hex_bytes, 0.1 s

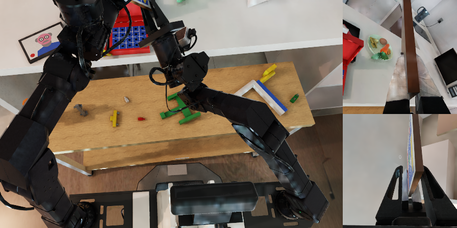R -52 416 443, -39 -50 77, -71 69 9, 23. L -116 360 456, 17 6 98, 71 -70 -8, 8. Camera 705, 0 93 38, 100 0 0

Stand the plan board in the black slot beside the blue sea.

8048067D2800800800C27800800800800800800FFF
